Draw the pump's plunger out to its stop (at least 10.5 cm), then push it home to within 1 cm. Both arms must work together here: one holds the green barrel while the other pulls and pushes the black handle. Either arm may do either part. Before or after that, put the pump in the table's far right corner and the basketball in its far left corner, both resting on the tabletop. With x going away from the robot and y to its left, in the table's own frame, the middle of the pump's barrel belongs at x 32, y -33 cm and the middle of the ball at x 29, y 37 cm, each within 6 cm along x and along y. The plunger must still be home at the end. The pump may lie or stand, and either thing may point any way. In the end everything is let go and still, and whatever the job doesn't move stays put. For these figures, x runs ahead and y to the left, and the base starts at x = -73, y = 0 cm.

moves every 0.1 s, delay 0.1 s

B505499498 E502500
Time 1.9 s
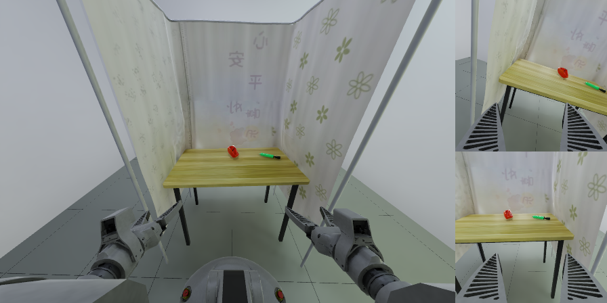C527 R571607335501535594600500499119e549565173 L441606339497537593594470515119e456566174 E500527

B510498499
B515497500
B519496500
B520495500
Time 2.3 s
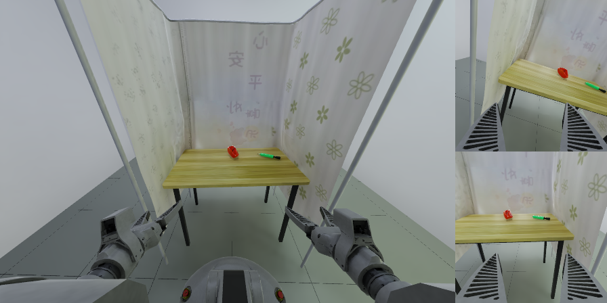C527 R571607336501535594600500499119e549565174 L441606340497537593594470515119e456566174 E500527

B521494500
B521494500
B521494500
B521494500
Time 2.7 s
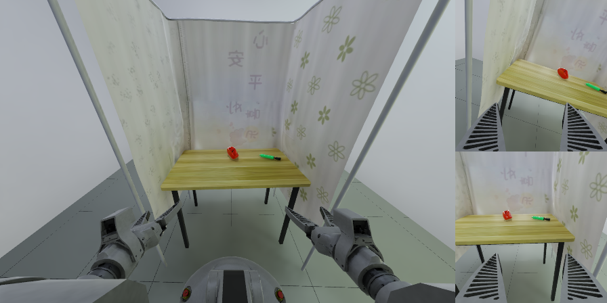C526 R569603337501535594600500498119e547561175 L439602342497537593594470515119e454562176 E500527

B521494501
B522494501
B522494500
B522494500
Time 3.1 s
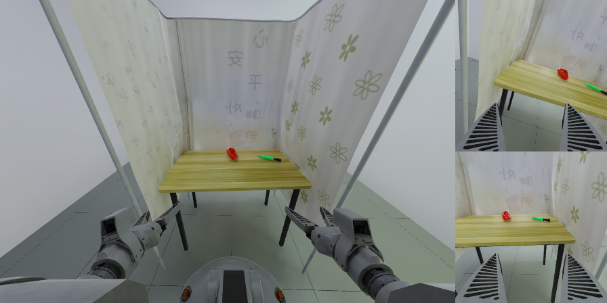C527 R571608338501535594600500499119e551565176 L441607341496537593594470516119e458567176 E500527

B522494500
B521493501
B521493501
B521493500
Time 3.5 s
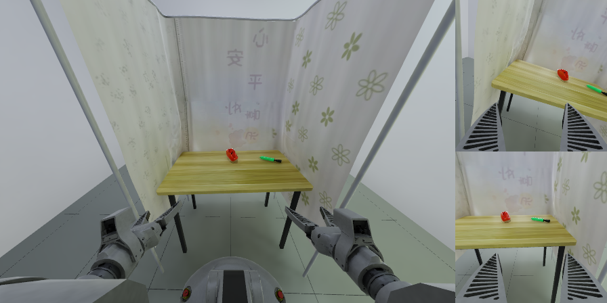C526 R570606339501535594600500499119e549563177 L440604343497537593594470515119e456565177 E500527

B521494500
B521494500
B521494500
B521494500
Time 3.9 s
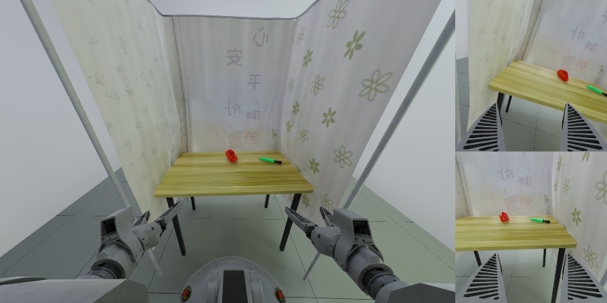C527 R571603337502535594600500498119e548561175 L441602342497537593594470514119e456562176 E500527

B522494501
B522494501
B522494501
B522494501
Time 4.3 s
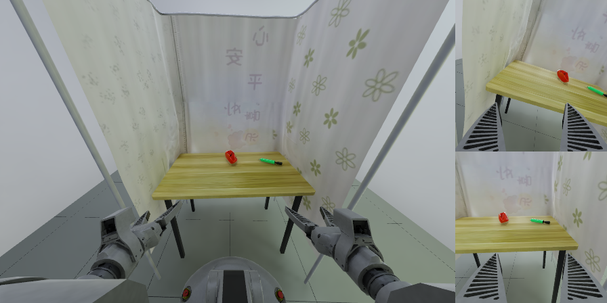C527 R572605334502535594600500498119e549562172 L442603340498537593594470514119e456564174 E500527

B521494500
B521494500
B521493501
B521493501
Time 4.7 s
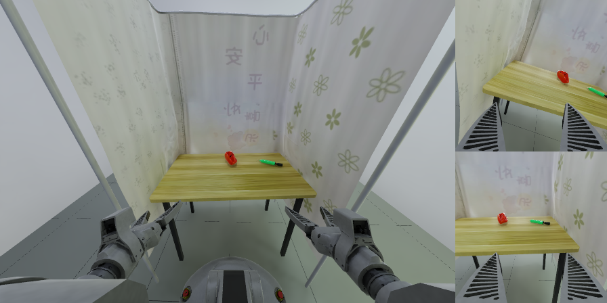C527 R572612338501535594600500499119e550569176 L441611342497537593594470515119e457571176 E500527

B521493500
B521494500
B522494501
B522494501
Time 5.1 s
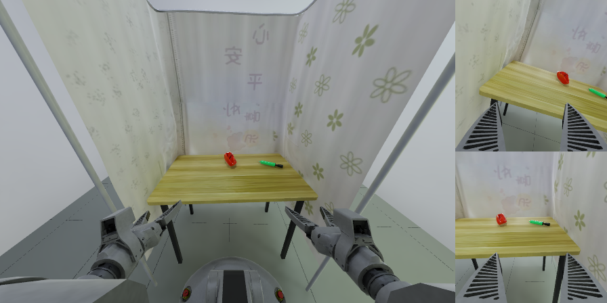C527 R572606339501535594600500499119e550563177 L441604344497537593594470515119e457565178 E500527

B522494501
B522494501
B521494501
B521494500
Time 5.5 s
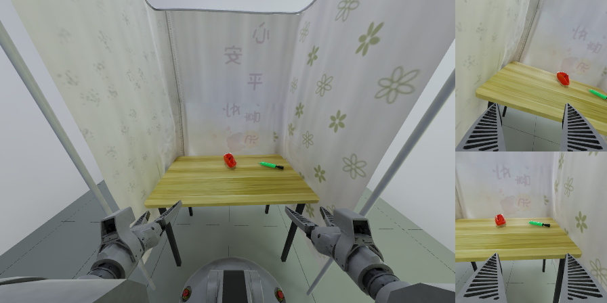C527 R571607340502535594600500498119e548564178 L441606346498537593594470514119e455566180 E500527

B521494500
B521494501
B521494500
B521493500
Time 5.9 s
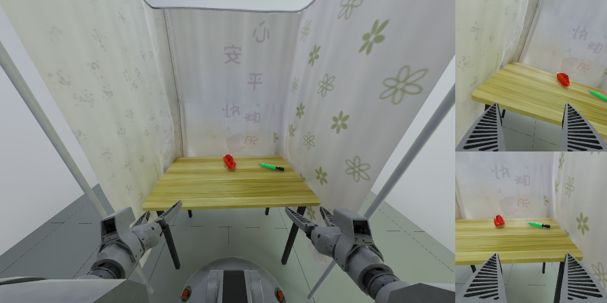C527 R571607337501535594600500499119e550565175 L441606341497537593594470515119e457566175 E500527

B521493501
B521493501
B522494501
B522494501
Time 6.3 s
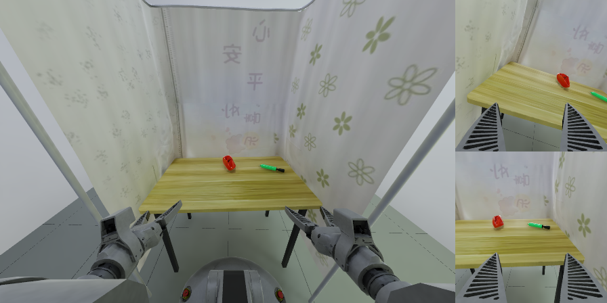C527 R570605338502535594600500498119e547563176 L440604343497537593594470514119e454564177 E500527

B522494501
B522494500
B521494500
B521494501
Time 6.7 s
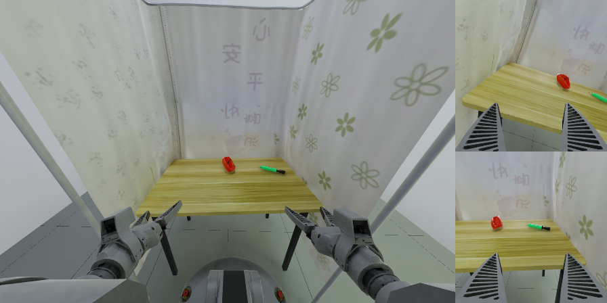C527 R570609340501535594600500499119e549566178 L439608344496537593594470516119e456568178 E500527

B521494501
B521494501
B521494500
B521493500
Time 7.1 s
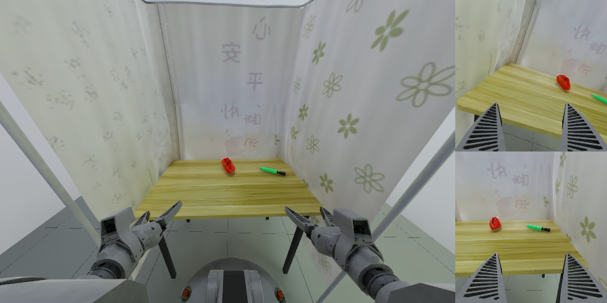C527 R569612340502535594600500498119e546569178 L439610345497537593594470514119e453571179 E500527

B521493501
B522493501
B522494501
B522494501
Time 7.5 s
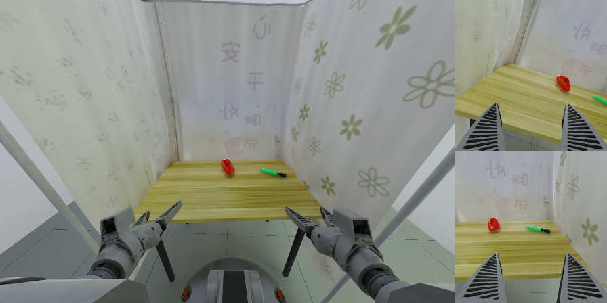C527 R570604333500535594600500500119e550562171 L440603337496537593594470516119e457563171 E500527

B522494500
B521494500
B521494501
B521494501
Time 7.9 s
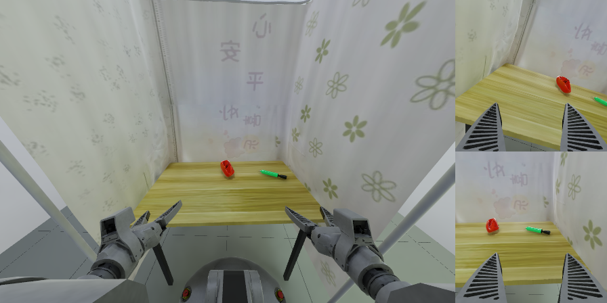C527 R569606336500535594600500500119e548564174 L438605339496537593594470516119e455565174 E500527

B521494500
B521494500
B521494501
B521494501
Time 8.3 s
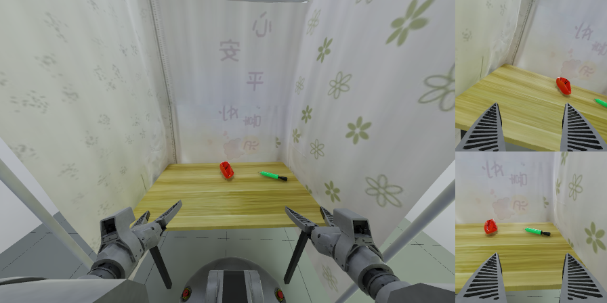C527 R573607336501535594600500499119e552564174 L443605340496537593594470516119e459565174 E500527

B522493501
B522493500
B522493500
B522494501
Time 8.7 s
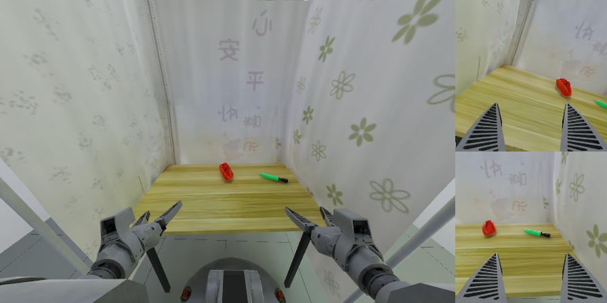C527 R572604337501535594600500499119e551562175 L442603341497537593594470515119e458563175 E500527

B521494501
B521494501
B521494500
B521494500
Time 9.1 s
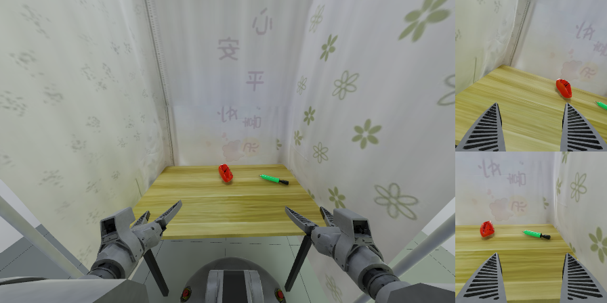C527 R573608339501535594600500499119e551565177 L443606343497537593594470515119e458566177 E500527

B521494501
B521494501
B521494501
B521493500
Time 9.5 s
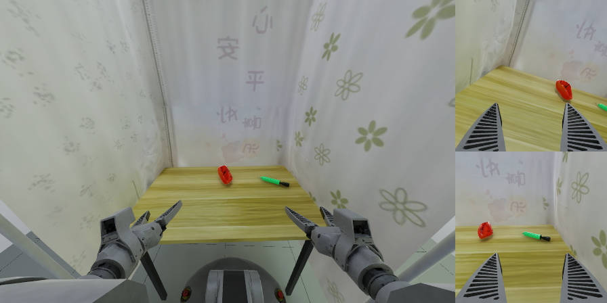C526 R571605340501535594600500499119e550563177 L440604343496537593594470515119e457564178 E500527

B522493500
B522493501
B522494501
B522494501
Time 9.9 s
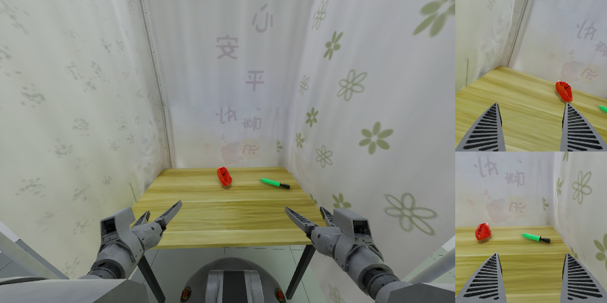C527 R572609337502535594600500497119e548566175 L442608343498537593594470514119e455568178 E500527

B521494501
B521494500
B521494500
B521494501
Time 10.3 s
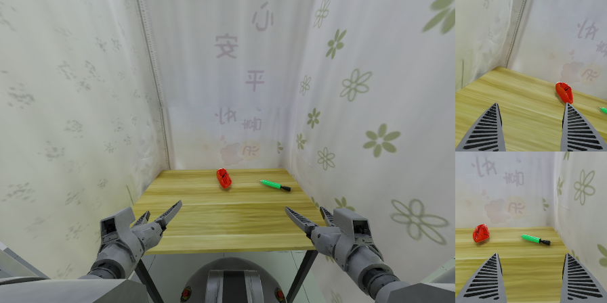C526 R570604336501535594600500499119e550561174 L440602340496537593594470516119e457562174 E500527

B521494501
B521494501
B521494500
B521493500
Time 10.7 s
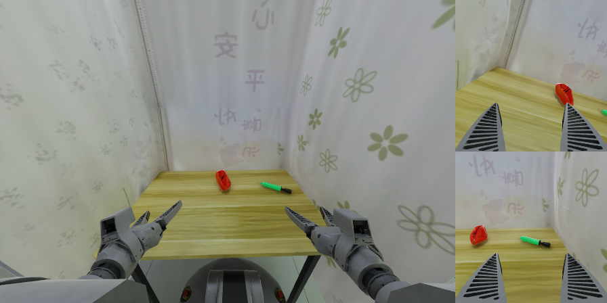C526 R573605339502535594600500498119e550562177 L442603343497537593594470515119e457563178 E500527

B522493501
B522493501
B522494501
B522494500
